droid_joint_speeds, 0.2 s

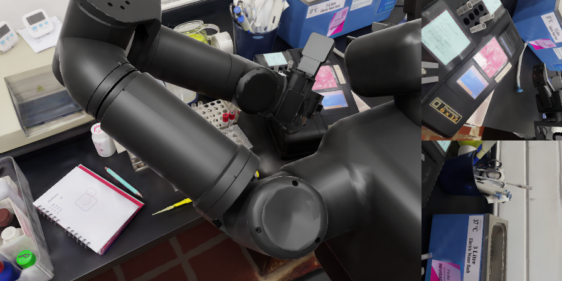R joints 0 -11 -28 -145 -5 68 38, 461 -332 174, 93 24 -27, 25 -97 -1, 107. L joints 56 148 53 -145 118 1 37, 295 -76 154, 38 -65 -66, -86 -51 1, 11. Camera -143 362 714, 58 -25 -77, -39 -92 0

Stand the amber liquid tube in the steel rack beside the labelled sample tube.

[0.00, 0.00, 0.00, 0.00, 0.00, 0.00, 0.00, 0.00, -0.47, -0.45, 0.06, -0.04, 0.29, 0.41, -0.40, 1.00]
